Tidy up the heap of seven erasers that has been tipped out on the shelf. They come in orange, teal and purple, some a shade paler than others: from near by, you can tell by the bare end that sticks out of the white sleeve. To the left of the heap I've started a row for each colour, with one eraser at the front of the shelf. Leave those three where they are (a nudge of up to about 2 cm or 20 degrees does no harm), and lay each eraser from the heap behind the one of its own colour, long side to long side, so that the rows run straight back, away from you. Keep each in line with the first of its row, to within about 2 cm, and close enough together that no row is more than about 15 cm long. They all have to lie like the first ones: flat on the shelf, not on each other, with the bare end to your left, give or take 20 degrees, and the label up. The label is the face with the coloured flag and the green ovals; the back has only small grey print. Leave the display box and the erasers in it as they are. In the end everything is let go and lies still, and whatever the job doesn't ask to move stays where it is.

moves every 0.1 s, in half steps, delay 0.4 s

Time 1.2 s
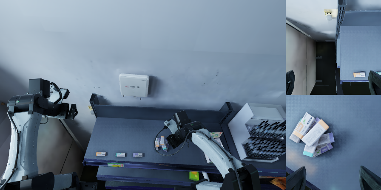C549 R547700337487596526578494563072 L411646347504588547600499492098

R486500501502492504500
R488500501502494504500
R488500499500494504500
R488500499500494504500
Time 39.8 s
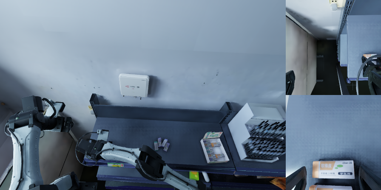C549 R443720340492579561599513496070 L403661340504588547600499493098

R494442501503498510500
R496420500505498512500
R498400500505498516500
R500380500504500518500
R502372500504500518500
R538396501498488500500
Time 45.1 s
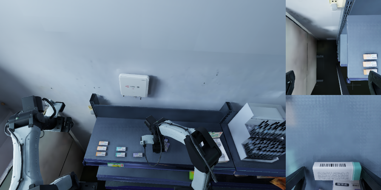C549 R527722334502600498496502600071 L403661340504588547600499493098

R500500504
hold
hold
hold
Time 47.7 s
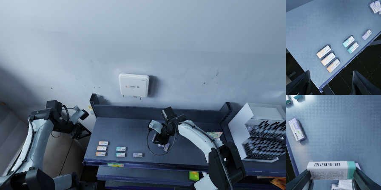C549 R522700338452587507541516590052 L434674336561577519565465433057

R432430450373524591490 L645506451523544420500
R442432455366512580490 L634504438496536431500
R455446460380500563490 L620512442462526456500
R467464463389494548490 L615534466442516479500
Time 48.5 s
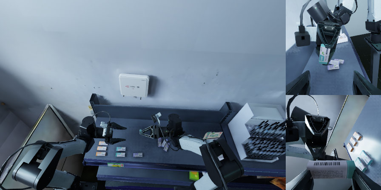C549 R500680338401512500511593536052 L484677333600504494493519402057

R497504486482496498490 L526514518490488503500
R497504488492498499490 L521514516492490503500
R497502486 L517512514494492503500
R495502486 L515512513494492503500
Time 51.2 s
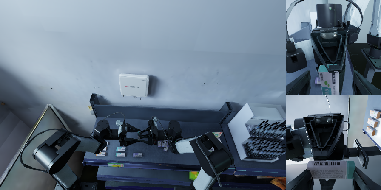C549 R498681332400502492503600496052 L500679334600502495495500400056

R505492510504504500490
R501492508
R499498508
R499498506
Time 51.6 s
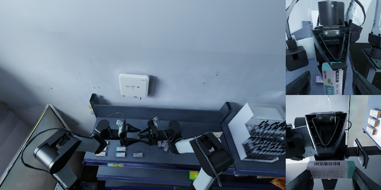C549 R498680332400502492503600497052 L500680334600503496496499400056

R499498506
R500500504
hold
hold
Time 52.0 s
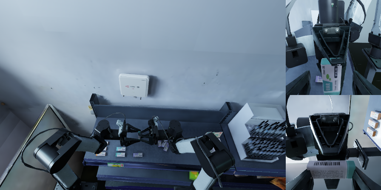C549 R498680333400502492502600499052 L500680334600503496496498400056

hold
L500500500500500500460
L500500500500500500460
L498500500500500500476
L498500498500502500490
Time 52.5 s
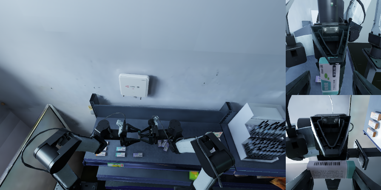C549 R498679333400502493502600499052 L500680334600503496496498400056

L498500498500502500491
L500500498500502500491
R500500502500502500526
R500500502500500500526
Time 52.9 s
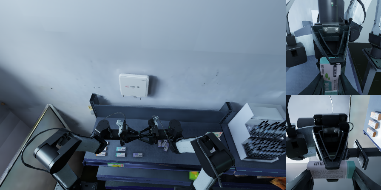C549 R498679333400502492502600499052 L500680335600503496496498400019

R500502502500500500516
hold
hold
hold
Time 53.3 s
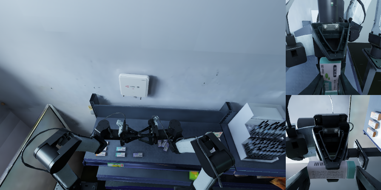C549 R498679333400502492502600499069 L500680334600503496496498400019

R522484506506502503500 L476494500502498498490
R545466512512504505500 L454486500504496496490
R576462521531502485500 L438486515509496511490
R593466518548496462500 L433480526516500524490
R595480511594478436500 L444494537529504557490
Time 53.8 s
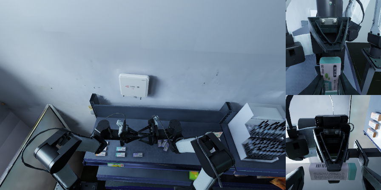C549 R498679334400502493502600499077 L500680334600503495495498400019

R591508514622458413500 L459504549545512584490
R600552501623442383494 L469532551563524602490
R615578498625426357494 L474572564566532616490
R623602499619404340500 L463618555548528633490
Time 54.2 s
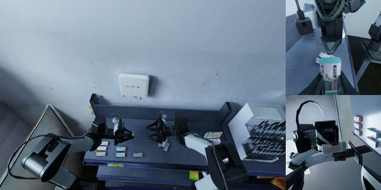C549 R510680339402517499517598486077 L490686337598521496500479402019

R630622504606390329500 L448630547535522644490
R619628513583386339500 L428618540532514633490
R607622518555402354500 L419610535531510621490
R587592516532434390500 L424588517527502583490
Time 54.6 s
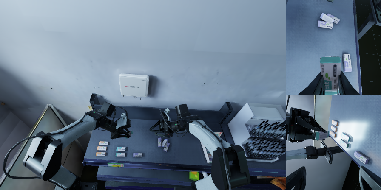C549 R519682339416554499553583520072 L485692340570570487499483402019

R567562510517456419500 L439568509524498546490
R546534504508476451500 L456542500518496522490
R526524496503488472500 L471530491511496513490
R515518493499494486500 L486514495510498505490
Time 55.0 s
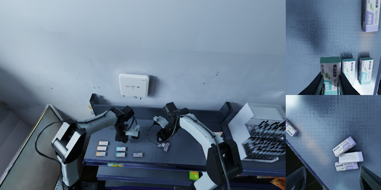C549 R534700339478598501565514575072 L477712340509599487495488401019

R505516486495496491500 L494508495510498503490
R501516484495496493500 L494506495508500503490
R499516484494498495500 L494506495
R499516484494498495500 L494504495
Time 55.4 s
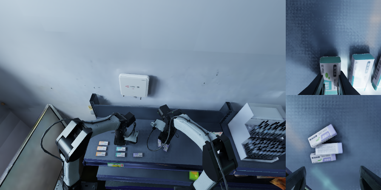C549 R540704341502600507555493583072 L472720340496600494497494400019

R501514488494500497500 L495504493
R501510492 L494504495
R500504496 L494506495
L494506495
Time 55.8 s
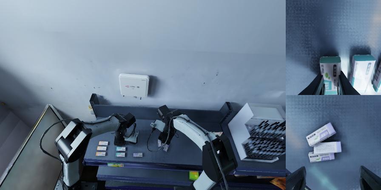C549 R541704341504600508554491584072 L472720340496600496497496400019

L494504495
L494504495
L494504495
L494504495
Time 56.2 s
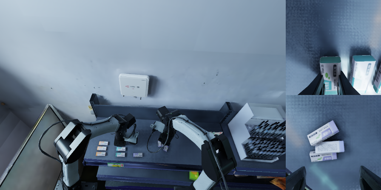C549 R541706340505600506553493584072 L472720340496600498497498400019

L494504495
L494504495
L494504495
L494504495498500502514
L494504495498500502511
L498502498498500502506
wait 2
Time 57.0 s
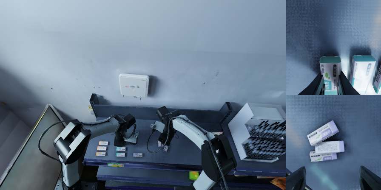C549 R541706340505600506553493584072 L472720340496600499497499400021

hold
R500522498492498497500 L504486504502500496500
R500542496486498495500 L505470507507500493500
R501556494483498492500 L502446502511498489500
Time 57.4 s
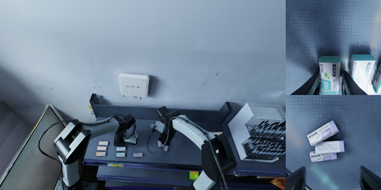C549 R541706340505600506554493584072 L471721340495600498497498400030

R500554496484498495500 L496424500513498485500
R498548500488498495500 L501406494518492451500
R496542504490498497500 L507404491521488418500
R495528506 L516400477516486385527
R493514509 L529396464510490368527
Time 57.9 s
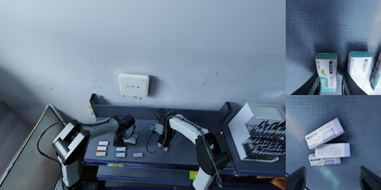C549 R542713338510599497553498585072 L470719339495600498497498400030

R493502511 L543394450501498359513
R493500509504498504500 L550392440495504353500
R493500509504498504500 L551380442491512359500
R493498509 L546374438486520366500
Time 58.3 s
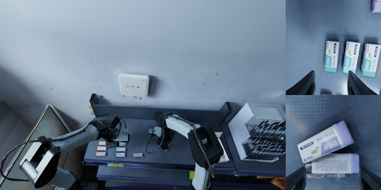C549 R542720337513599490553502585072 L468708337535593514510512401050

R495498506 L531388441481524398500
R495498506 L515430441464526434500
R495498506 L505468464463518467500
R498498504 L503480484473510484500
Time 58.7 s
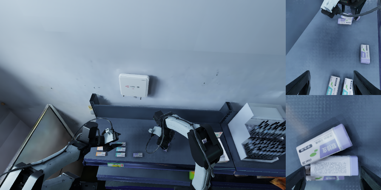C549 R542720338512599491553501585072 L474693336588538528523518404056

L501486492485506493500
L500482496496504496500
L500480498502504496500
L500480498506504497500
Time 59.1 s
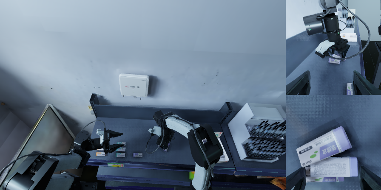C549 R541720338512599491553501585072 L477682330598504519519503402056

L502480500506504497500
L500482502508502497500
L500484504506500499500
L499486506506500499500
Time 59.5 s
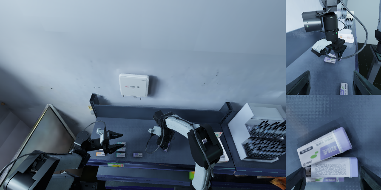C549 R541720338511599491552502585072 L477683329598504517517496402056

L501490508
L501494508
L501498506
hold
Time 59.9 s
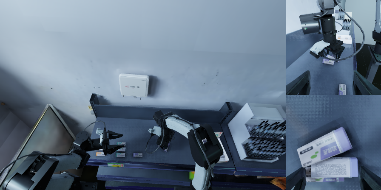C549 R541720338511599491552502585072 L477681328599503516516497401056

hold
hold
hold
hold
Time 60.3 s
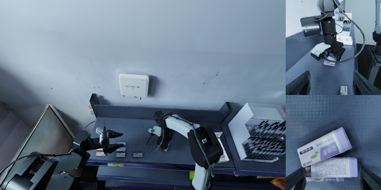C549 R541720338511599491552501585072 L478680329599502516516498401056

hold
R500500500500500500469
R500500500500500500469
R500500500500500500486
R500500500500500500490
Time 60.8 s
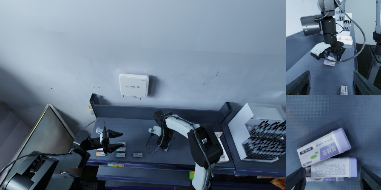C549 R541720339511599491552501585072 L478680329599503516516498401056

R500500500500500500490
R500500500500500500490
R505486507506504503490 L502500500
R511474513510506505490 L506498503
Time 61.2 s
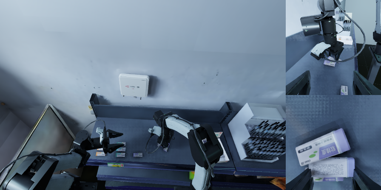C549 R541720339511599492552501585052 L478680329599503516516498401056

R515462515514508505490 L510496505
R516452518515508507490 L512496505
R517438512517508508490 L512498505
R516430501519506508490 L514500501500500500500
R505428490517524530490 L516500501
R498434476515544552490 L516500501
R475442462505562575490 L516496503
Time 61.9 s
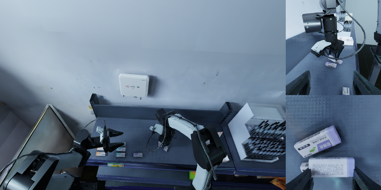C549 R542716341509600496555499584052 L478679330599502516516499401056

R448446455496568592490 L516496503
R420450453482570607490 L520498504
R410454448472568614490 L524502502
R401458441457562621490 L526502502
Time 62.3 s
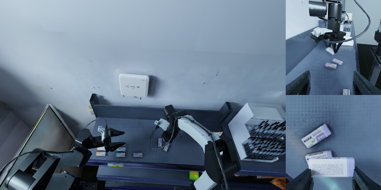C549 R543705342492599509566499575052 L480679331599502515515499401056

R400462433445556624490 L528502505
R400464431431544624490 L528502505
R402468427416534625490 L528502505
R411466436411518615490 L528500505
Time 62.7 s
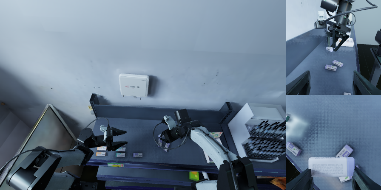C549 R532696340448582523578535551052 L483679331599502515515500401056

R423466445408508604490 L528500505
R443478459415500579490 L528500505
R463498469421496555490 L528502505
R482514478437496530490 L556502507
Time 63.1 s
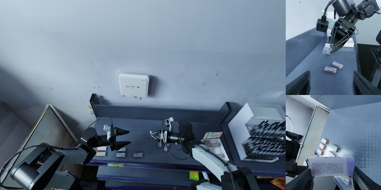C549 R516686339412535533546582535052 L487679332599502515515499401056

R495522488455500512490 L581502511
R501524488470500503490 L579506511
R501518488480500500490 L561506514498492500500
R501518488486502499490 L541508510498492500500
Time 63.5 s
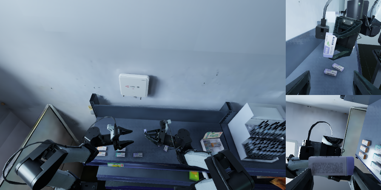C549 R507677335404501526505599515052 L491679333599502514514500401056

R501518490488502499490 L532508507498492500500
R503512492494502499490 L520508502498494502500
R502504498 L516508499
L510506499
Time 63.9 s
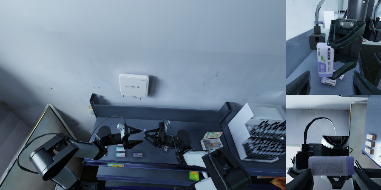C549 R506677334403500526501600503052 L502680334599503513513500401056

L508508497
L507506495
L507506495
L507506495
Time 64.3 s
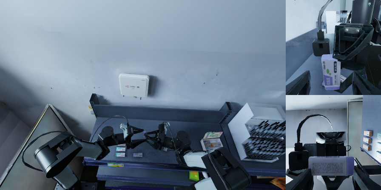C549 R506680333403503525502600498052 L506680335599502516516500401056

L504506496
L502504498
L502504498
hold
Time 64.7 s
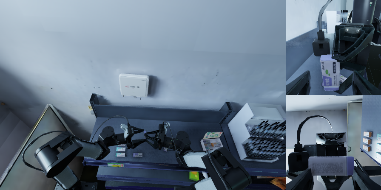C549 R506680333404503526502600498052 L506680335599503516516500401056

hold
hold
hold
L500500500498502500460
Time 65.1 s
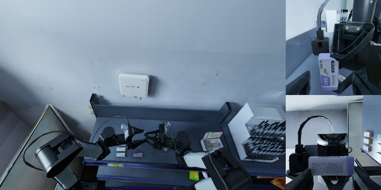C549 R506679333404502526502600498052 L507681334599503517517500401056

L500500500498502500460
L500500500498502500475
L500498498500502500491
L500498498500502500491
L500498498500502500491
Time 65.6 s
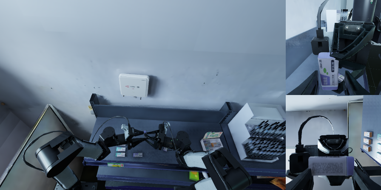C549 R506679333404502526502600498052 L507681335598503517517499401027

R500500500500500500526
R500500500500500500526
R500500500500500500516
hold
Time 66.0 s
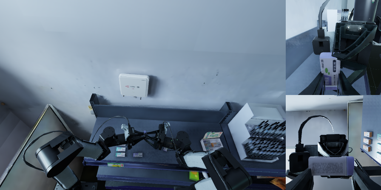C549 R506679333404502526502600498052 L507681335598503517517499402019

hold
hold
R520490498504500502500 L478494498500498498490
R539480493506502503500 L457490492502496496490
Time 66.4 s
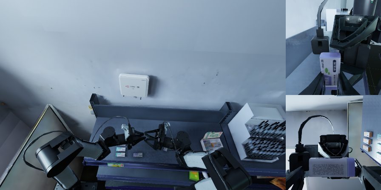C549 R506680333404502526502600498077 L507681334599504516516499401019

R564478498507504495500 L447488487505498507490
R578482499505502484500 L445492485507498517490
R588496508498502452500 L473498490510502545490
R591498514495500425500 L497508494516504572490
R594494523508494406462 L512518505522510590490
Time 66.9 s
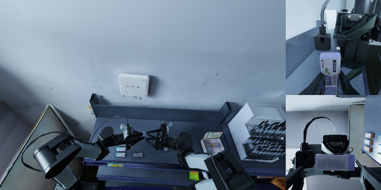C549 R510678333404502529502600500077 L504681334599504517517499401019

R597516539514488393462 L520530518529512599490
R607560542503494380482 L516558522528514609490
R617584539492500371500 L508582527524514617490
R620576531489508377500 L490578525520514610490
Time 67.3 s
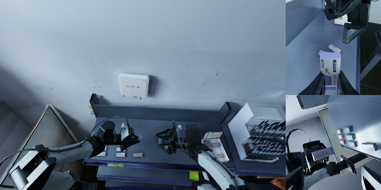C549 R525685331412539525530589466067 L499687331590541511516491402019

R618568525486514386500 L480566524517512602490
R601550521490516413500 L478546524517508576490
R581534519494516435500 L484532525515506552490
R553514517500514460500 L486516521513504529490
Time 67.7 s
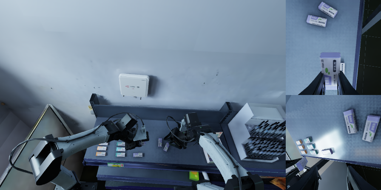C549 R539693332447583516575555463040 L501696328549587500506497400019

R531504517500510476500 L493508515511502515490
R517498514501508488500 L497506508509504509490
R509498513499506494500 L498506504505504507490
R505496510498506496500 L498508502505504507490
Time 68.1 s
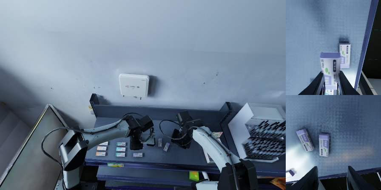C549 R552702332486599510589517458040 L498703329510599500501500400019

R503496510498506496500 L496508502503502506490
R503498508 L496508500503502506490
R502500504 L498504500
hold
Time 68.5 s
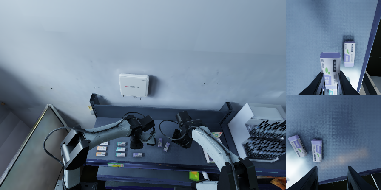C549 R555702333493599511590511457040 L498702331508600503501503400019

hold
hold
hold
hold
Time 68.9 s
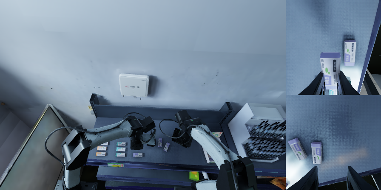C549 R555702334495599511589510455040 L498703331505600504499504400019

L498524500495500506490
L496548502493500511490
L494566501493500515490
L494566503495500516490
L495556506497498512490
L497550508497498510490
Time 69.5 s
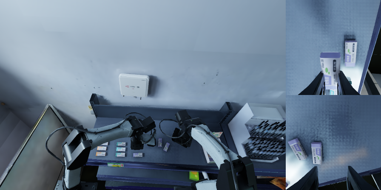C549 R555702334495599511589510455040 L498705331503600504499504400019

L501534506
L505518509
L507504509
L507500509505498494490
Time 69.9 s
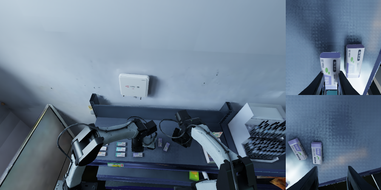C549 R555702334495599511589510455040 L496715331494600499499499400019

L505500507
hold
hold
hold
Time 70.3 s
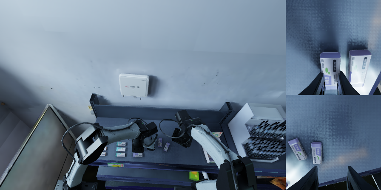C549 R555702334495599511589510455040 L497719331492600498499498400019

L496500500
L494502497
L494500497
L494498497
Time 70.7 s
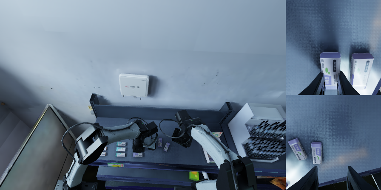C549 R555702334495599511589510455040 L498719332493600500499500400019

L496498500
L496498500
L496498500
hold
